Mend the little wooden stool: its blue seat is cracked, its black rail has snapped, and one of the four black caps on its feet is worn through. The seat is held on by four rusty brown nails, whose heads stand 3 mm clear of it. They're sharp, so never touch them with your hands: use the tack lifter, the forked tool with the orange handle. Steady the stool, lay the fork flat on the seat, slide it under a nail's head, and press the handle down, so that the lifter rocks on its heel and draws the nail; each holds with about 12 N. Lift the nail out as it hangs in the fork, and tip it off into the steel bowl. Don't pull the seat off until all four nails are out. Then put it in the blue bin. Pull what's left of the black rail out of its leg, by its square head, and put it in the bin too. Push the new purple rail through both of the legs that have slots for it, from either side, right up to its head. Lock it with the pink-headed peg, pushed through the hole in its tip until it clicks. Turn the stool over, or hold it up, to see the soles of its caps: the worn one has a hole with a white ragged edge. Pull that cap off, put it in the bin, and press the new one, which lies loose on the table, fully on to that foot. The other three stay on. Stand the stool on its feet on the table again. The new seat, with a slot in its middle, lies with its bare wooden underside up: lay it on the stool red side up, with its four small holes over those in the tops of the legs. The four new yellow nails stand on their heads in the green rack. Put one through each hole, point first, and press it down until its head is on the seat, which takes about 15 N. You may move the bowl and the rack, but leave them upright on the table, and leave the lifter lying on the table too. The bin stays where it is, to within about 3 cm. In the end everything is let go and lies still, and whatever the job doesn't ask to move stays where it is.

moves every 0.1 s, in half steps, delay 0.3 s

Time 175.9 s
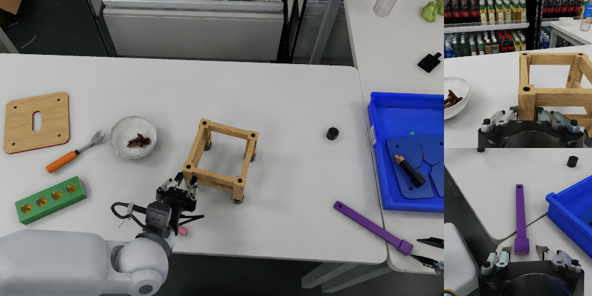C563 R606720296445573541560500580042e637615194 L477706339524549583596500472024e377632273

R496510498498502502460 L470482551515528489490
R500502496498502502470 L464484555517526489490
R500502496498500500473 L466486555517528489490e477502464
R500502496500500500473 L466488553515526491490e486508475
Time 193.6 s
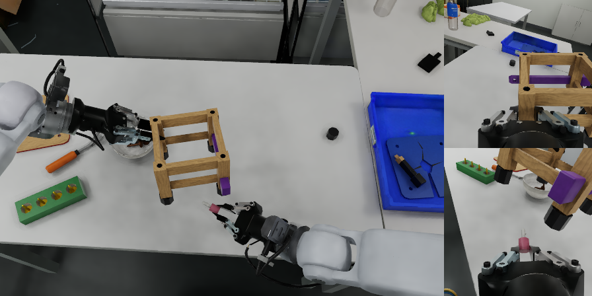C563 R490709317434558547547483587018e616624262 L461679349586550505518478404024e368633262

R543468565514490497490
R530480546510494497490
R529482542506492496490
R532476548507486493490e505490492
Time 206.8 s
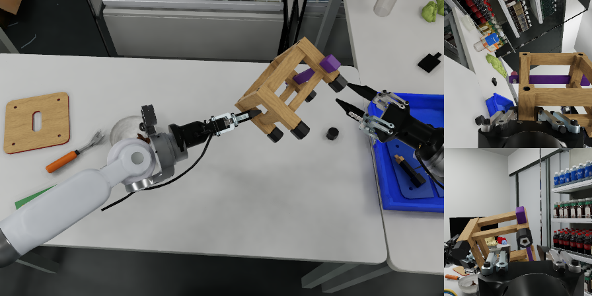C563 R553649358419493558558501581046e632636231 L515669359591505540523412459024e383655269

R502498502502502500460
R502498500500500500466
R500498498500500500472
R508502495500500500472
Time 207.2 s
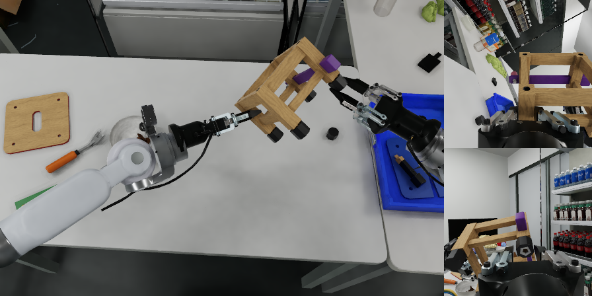C563 R549646361419492558559501581032e630637234 L515669359591505540523412459024e383655269

R513506491500500500472
R517510489
R521514488 L498502506
R521514490 L498502506
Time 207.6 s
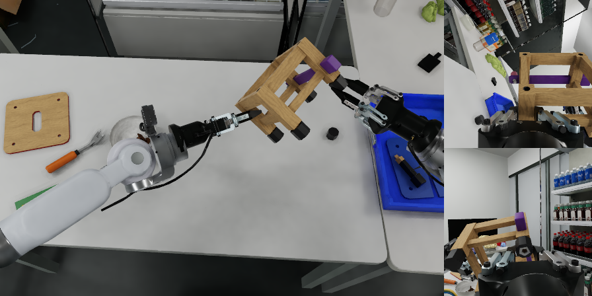C563 R549646360419492558558501581029e631637233 L515669358592505540523412459024e383655269

R517512491 L496502504
R511508493
R511508493
R513508493 L504500496
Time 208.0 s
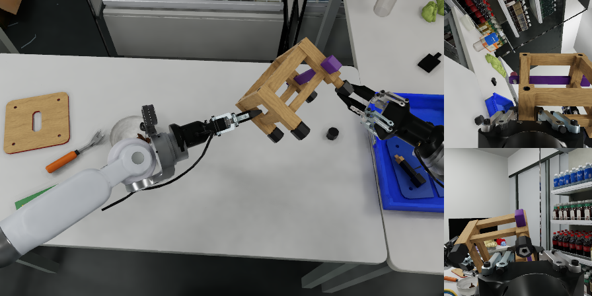C563 R552648358419492558558501581029e631636231 L515669359591505540523412459024e383655269

R515510493 L504500496
R510506497 L502500498
R504504500
hold
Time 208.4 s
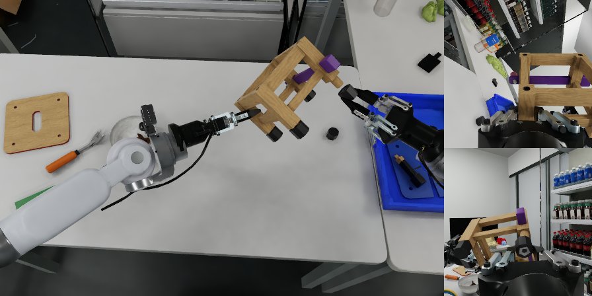C563 R554649357419492558558501581029e632636230 L514670359591505540523412459024e383655269

hold
R513508493
R525516486
R546534494491508493490
R557546505483512487490
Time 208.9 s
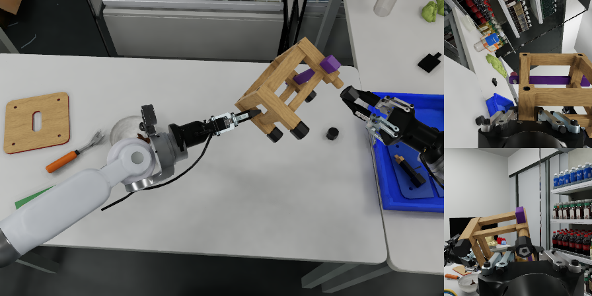C563 R555649356419492558558501581029e632636229 L515670359591505540523412459024e383655269

R551542508485512487490
R551540512485512485490
R555546512483512483490
R555538514485512485490
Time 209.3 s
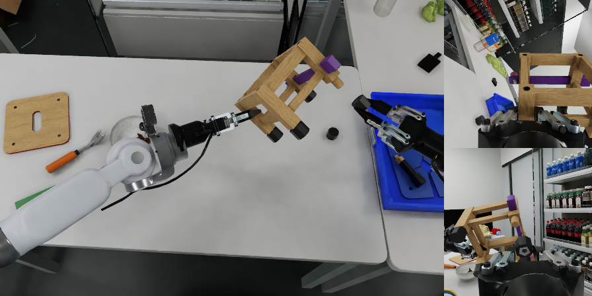C563 R564656355422500562562503578029e634634225 L515670359591505540523412459024e383655269

R555542512483512485490
R557544513481514486490
R555540512485514485490
R553540512485512485490
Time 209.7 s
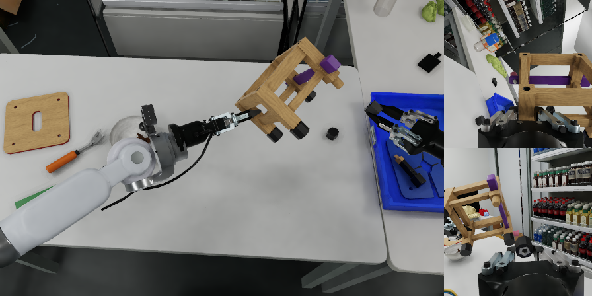C563 R574665358428516567569505572029e635631223 L515670359591505540523412459024e383655269

R557546511483512483490
R557540513485512485490
R555540512483514485490
R557544513481514486490
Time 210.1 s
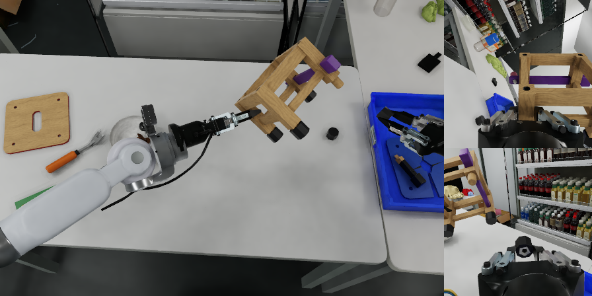C563 R583673359435530570575506566029e635630222 L515670359591505540523412459024e383655269

R549540512485512487490e497512508
R551540514485512485490e495514512
R555542514483512485490
R551536514485512485490
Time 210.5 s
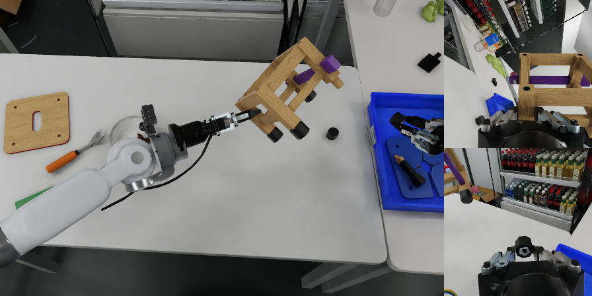C563 R596683362447548570582506557029e635630223 L515670359591505540523412459024e383655269

R549540514485512487490
R547550512485512487490
R543548511487510487490
R527554508491506493490
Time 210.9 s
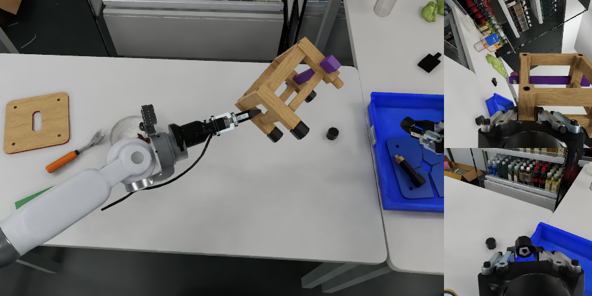C563 R606692364459561568587503550029e634631226 L515670359591505540523412459024e383655269

R514564505496504496490
R512574499
R506574500
R504576500
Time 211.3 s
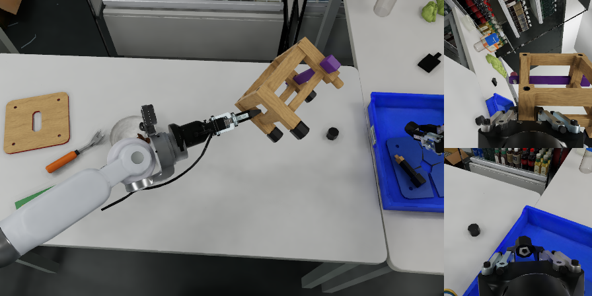C563 R613702366467568565589501545029e632633230 L515670359591505540523412459024e383655269

R502548498498500500516
R504520498498502498516
R502498502500502500514
R498498500500500500505
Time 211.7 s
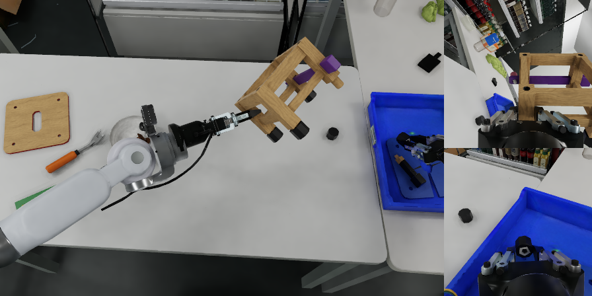C563 R614716366468569564590501544029e631637233 L515670359591505540523412459024e383655269

R507486489
R512472479
R511438483
R499412492
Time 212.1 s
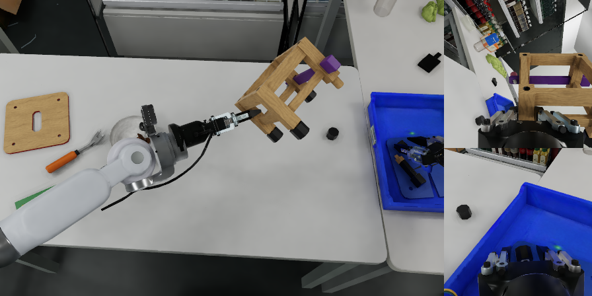C563 R614717365468570564590501544044e631637233 L515670359591505540523412459024e383655269

R468428507504494502500
R443462513504490502500
R427498512502488502500
R423508514502486502500
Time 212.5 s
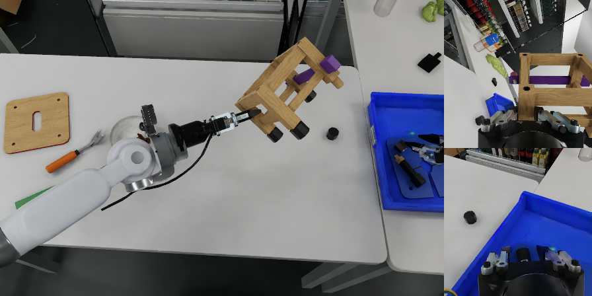C563 R615706362468570564590501544044e633633228 L515670359591505540523412459024e383655269

R431516512502488500500
R431520510502488500500
R429520510502488502500
R433520510502490502500
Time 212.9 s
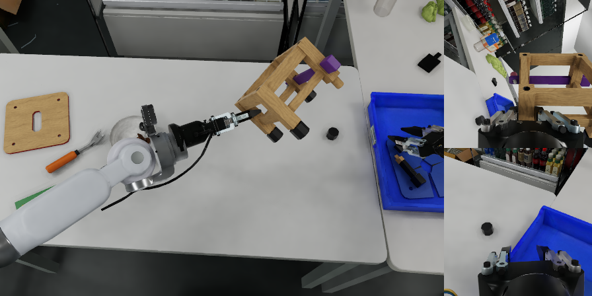C563 R602704365462568563586501551044e632634231 L515670359591505540523412459024e383655269

R435520511502490500500
R433520512502488500500
R439516509502490502500
R462512505
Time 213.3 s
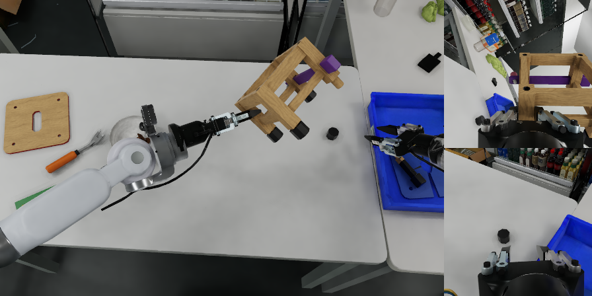C563 R590707367457567561582501557044e630636235 L515670359591505540523412459024e383655269

R476520506500496500500
R481526508
R485528507
R488522505
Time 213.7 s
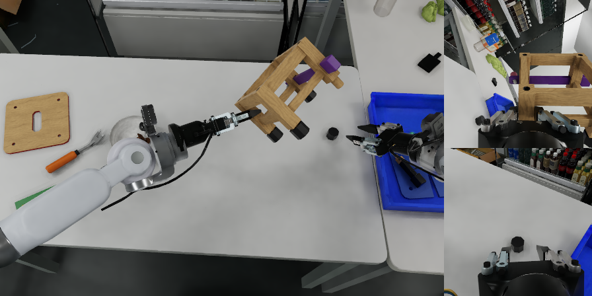C563 R578710369453566559578500562044e627639240 L515670359591505540523412459024e383655269

R490518505
R492518505
R492516505
R492516505
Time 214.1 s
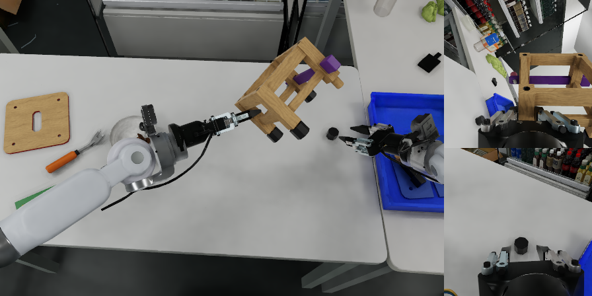C563 R575714370452566558578501563044e626641242 L515670359591505540523412459024e383655269

R490516505500498500500
R494512502
R498506500
hold
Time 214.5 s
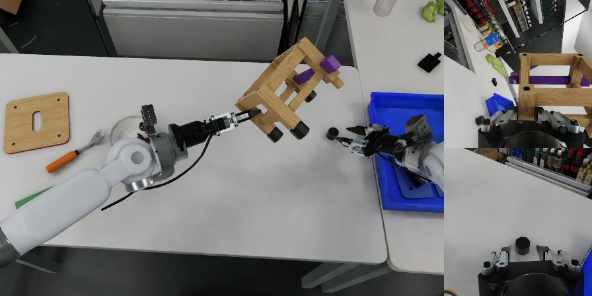C563 R574716371452566558578501563044e625642243 L515670359591505540523412459024e383655269

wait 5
R498504502494504495500 L505506484491498487490
R496506504487510491500 L507510467482498475490
R489498507487510489500 L510518455480500474490
R489498507487510491500 L509514459482500475490
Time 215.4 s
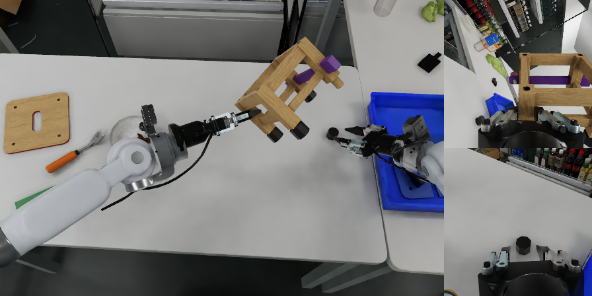C563 R574718371453567558578501563044e624643245 L515669359591504541522411460024e383655269

R491500509485510491500 L509512463482500477490
R493502507485512489500 L509510465482500477490
R493498509485512489500e487476533 L509508465484500477490
R491498507485510491500e487448543 L507510467484500479490
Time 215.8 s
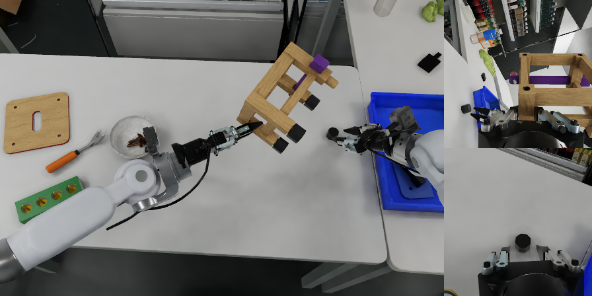C563 R573720372463576553582501557044e622641248 L516672352591493541505404473024e383661265

R495502512489508491500 L508510469484500479490
R501512510491506491500 L508508469486500481490e508534475
R499522512494504495500 L510510469487500483490e510532475
R499526514e481480532 L508506471486500481490
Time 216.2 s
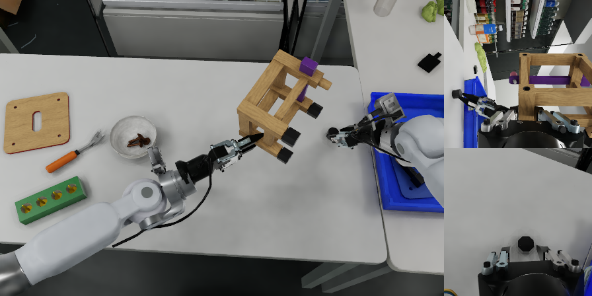C563 R571720374472583547587502550044e619637255 L517674346589484543490402484024e383666261

R501516510500502498460e488476521 L506506473489500483490
R506504503500500496460 L506508475489500485490
R504496502500500500468 L506506477489500485490
R500498502500500500473 L506504475489500485490
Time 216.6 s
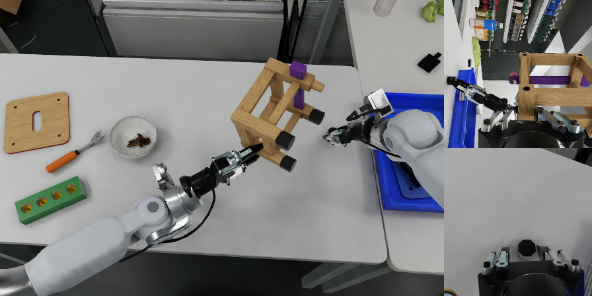C563 R569725376475586545588501548039e616632261 L518676341586477545477403493024e385671257

R502476502500502500473e502464504 L505502484493500493490
R502452500502502500473e506448502 L503502492
R507430493509498507490 L502498498
R512430479513498517490
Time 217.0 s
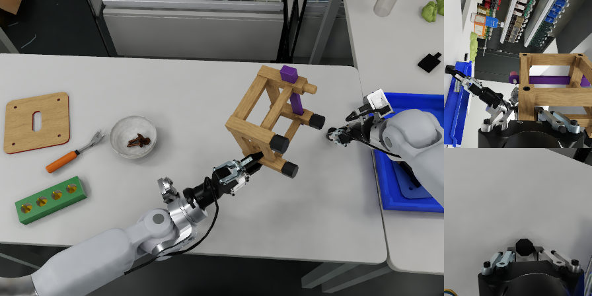C563 R570725376475586544588501547028e616629261 L518677337583472548468405500024e386675254

R518442474513500517490
R502438476516498519490
R494428474518496523490e537482439
R500440476514498521490e530484447
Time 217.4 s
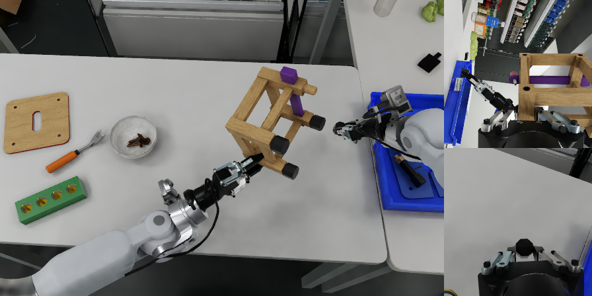C563 R571714374471582549588503548028e620623257 L519677337583472548468405500024e386675254

R490444475514498519490
R478438474518498523490
R478440478516498521490
R476442478514498521490
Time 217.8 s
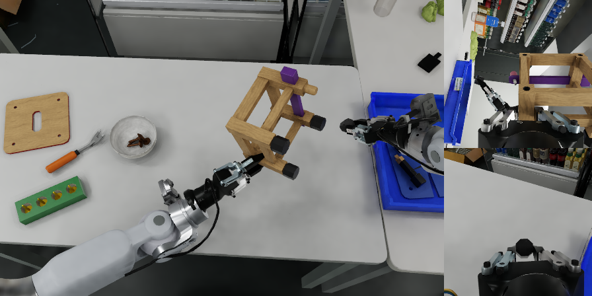C563 R571701369458570558586510550028e628620245 L519677336583472548468405500024e386675254

R472434476518498523490
R478442478516498521490
R476442476514496521490
R474434476516498523490
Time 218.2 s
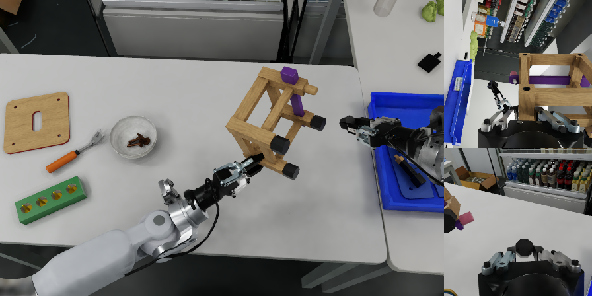C563 R567688365448555565583517553028e632620236 L519677336583472548468405500024e386675254

R478440478516498521490
R476444476516498521490
R476436476518498523490
R478442476516498521490
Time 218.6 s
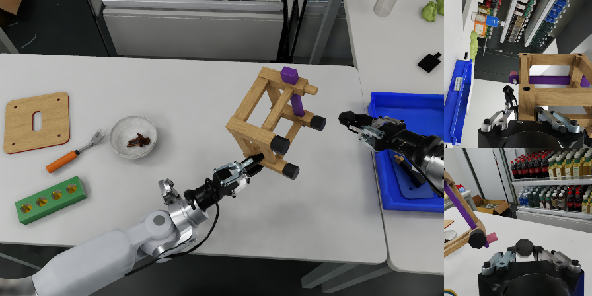C563 R562676360439539569579523557028e634621228 L519677336583472548468405500024e386675254

R478442478514498519490
R476436476516498521490
R478440478516498521490e503514482
R478444476516496521490e503514484
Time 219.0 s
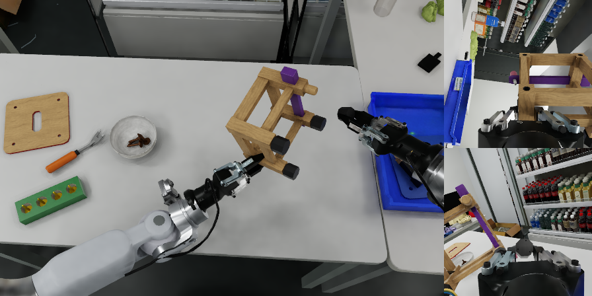C563 R557664356434521572574528561028e636622223 L519677336583472548468405500024e386675254

R478436476518498523490
R480442478516498521490
R476446478514498519490
R478448482513498517490
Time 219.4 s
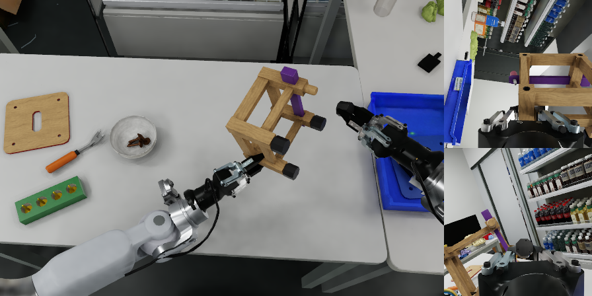C563 R552652351431502572569531565028e636623220 L519677336583472548468405500024e386675254

R481452484513498517490
R485468489509498511490
R480482496505498508490
R478482502505498508490
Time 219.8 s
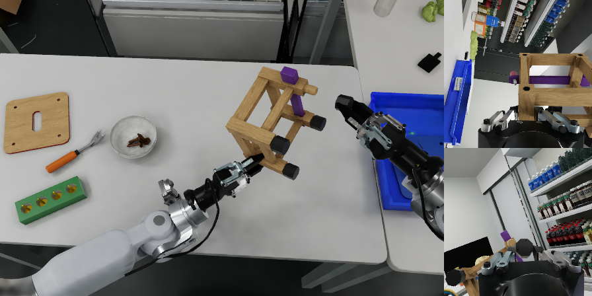C563 R549642348431487571564533569028e636624220 L519677336583472548468405500024e386675254

R484488501
R488496505
R489498509
R487500509
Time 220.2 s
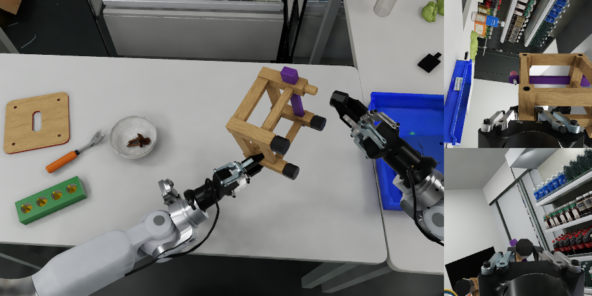C563 R545637347431479569561534572028e636625222 L519677336583472548468405500024e386675254

R495498506
R495500506
R493500509
R489502509
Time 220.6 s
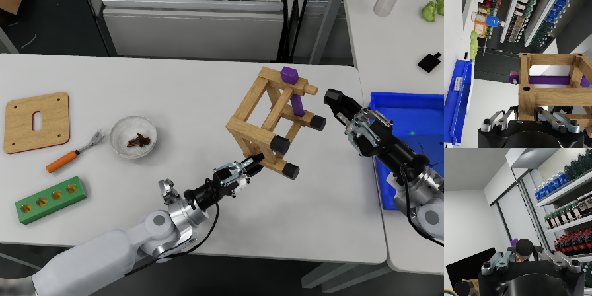C563 R542637348431478569561534572028e635626224 L519677336583472548468405500024e386675254

R492500505
hold
hold
hold
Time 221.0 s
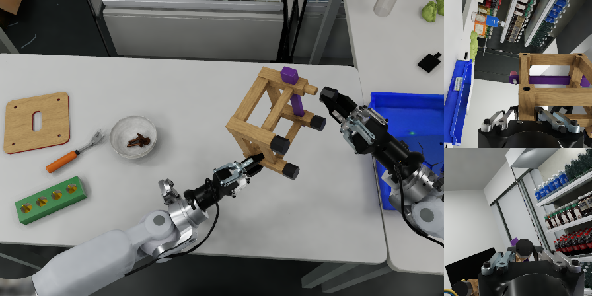C563 R540638349431478569561534572028e634626227 L519677336583472548468405500024e386675254

hold
R496498500504502502490
R494496500506502503490
R490500501
R494502504
R493504507
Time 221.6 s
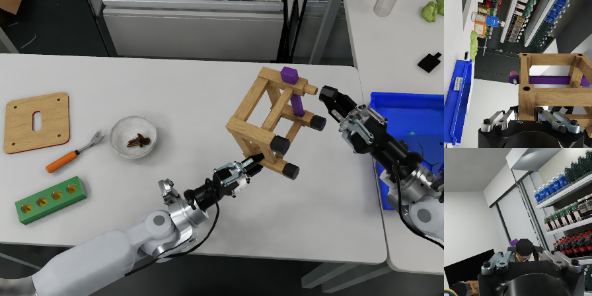C563 R540637349432476569561533572028e634627227 L519677336583472548468405500024e386675254

R491504509
R489504509
R491506509
R489506509
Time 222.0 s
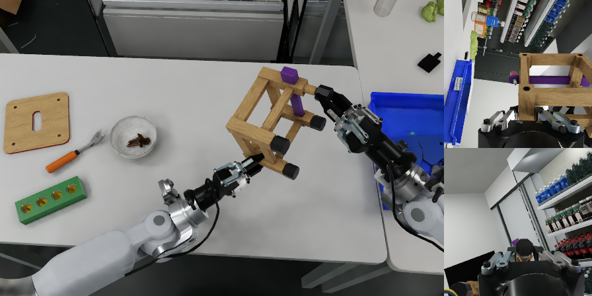C563 R538637350432475569561533572028e634627229 L519677336583472548468405500024e386675254

R487508509 L502500496
R485508507 L504500496
R484508505 L506500496
R482510505e495516510 L506500496
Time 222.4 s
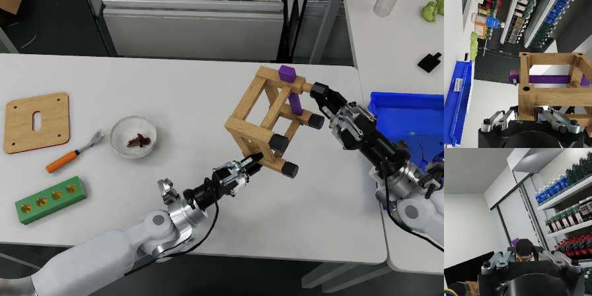C563 R536638352432475569561533572028e633628232 L518677337583472548468405500024e386675254

R480510506e493518511 L506500496
R484508501 L506500496
R488506497 L505500494
R490506497 L506500496
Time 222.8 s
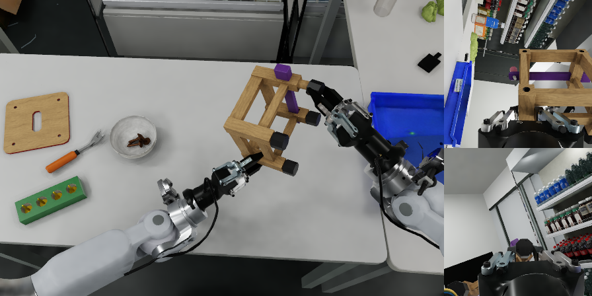C563 R535638354433474570562533572028e632630233 L518677337583472548468405500024e386675254

R490506497 L506500496
R490506495 L506500496
R490506495 L506500496
R490506495 L506500496
R500500500500500500490 L506500496
L504500496
L504500496
L504500496
R504500496500502500490 L504500496
R509498493502504500490 L504500496
R511498491502506500490
R511498493504514500490
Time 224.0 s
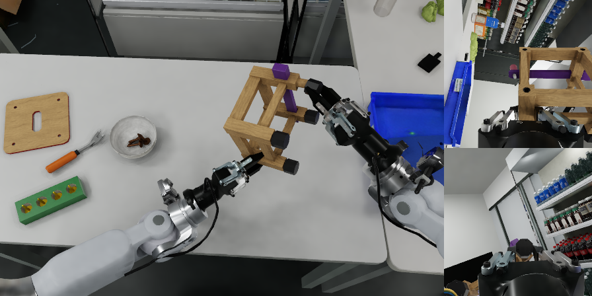C563 R535639354433474570562533571028e632631234 L518677337583472548468405500024e386675254

R509498493506522502490
R507500491506524502490 L496500504
R505502492506524502490 L494500504
R502500494504514502490e498520494 L496500504
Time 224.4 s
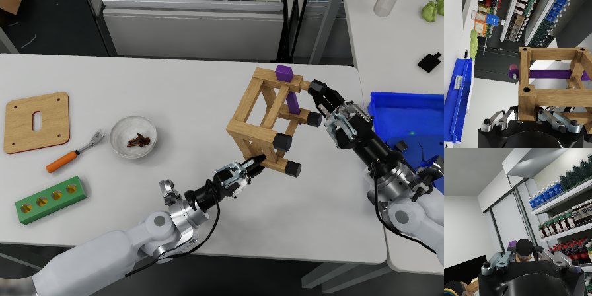C563 R536638353439473574567531567028e632631232 L519677336584472547468405501024e386675254

R496502496e500518494 L496500504
R506498502 L496500504
R504498502 L496500502
R504498502
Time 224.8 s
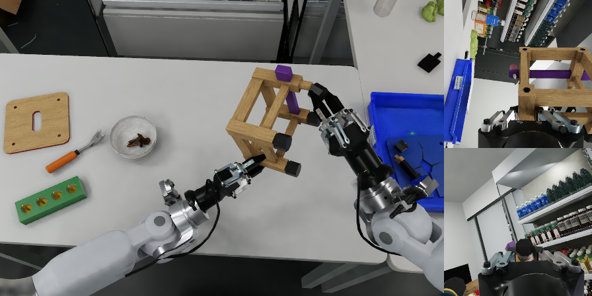C563 R536638352448470580575529559028e632633232 L519677336583472547468405501024e386675254

R504498504
R504498502
hold
hold
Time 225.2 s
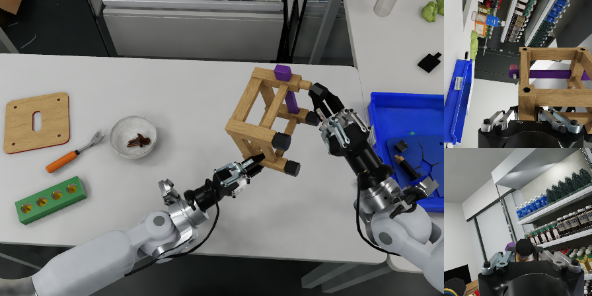C563 R537638352449469580575529559028e632633232 L519677336583472548468405500024e386675254

hold
R498502504498502498490
R497504506496504496490
R490502503
R488504501498500498490
R488504503
R490502505e496520500
R492502505e496522498
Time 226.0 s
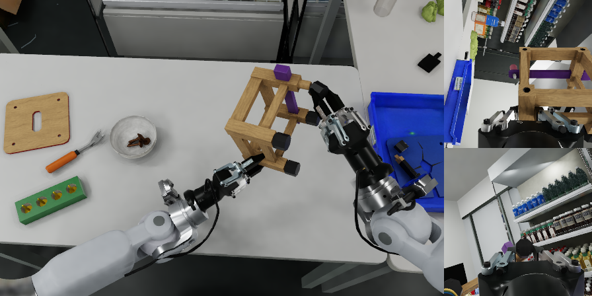C563 R537639353450472582577529557028e632634232 L519677336583472548468405500024e386675254

R498502506
R498502506
R497502506
R498502504
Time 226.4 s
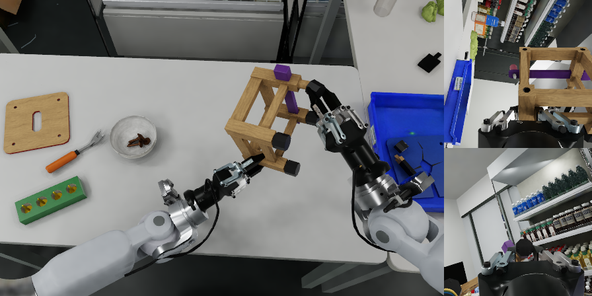C563 R536639354450473582577529556028e631636232 L519677336583472548468405500024e386675254

hold
hold
hold
R498500502496492500490
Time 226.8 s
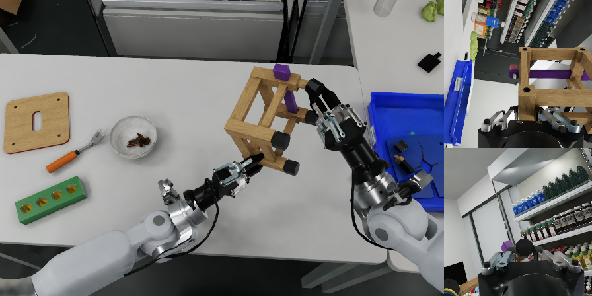C563 R536639355450472582577529557028e631636232 L518677336583472548468405500024e386675254

R498502502494484500490
R502498504496484500490
R502500504494484498490
R500500502494482498490
R500500502496482498490
R498502502496482498490
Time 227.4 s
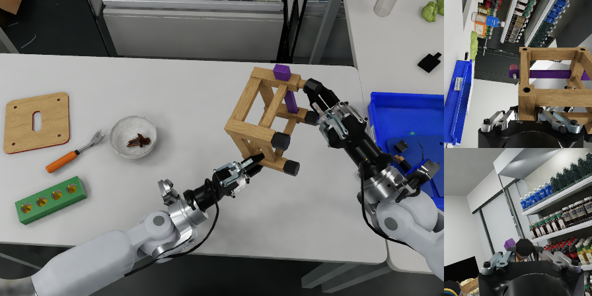C563 R535639355441475577570532564028e631635232 L519677336583472548468405500024e386675254

R496502504494482500490
R492502505494484500490
R490502505496486498490
R490504505498492498490e495512508
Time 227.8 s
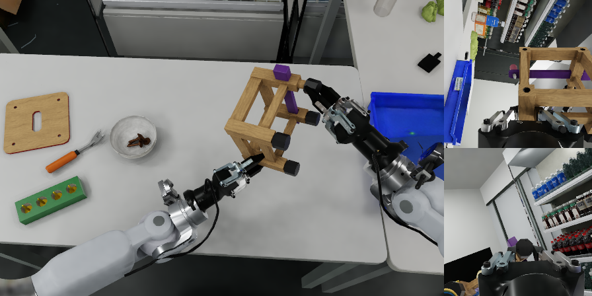C563 R534640356431479569561534571028e632634232 L519677336583472548468405500024e386675254

R486504505e495516508
R484506503
R482508503
R500500500
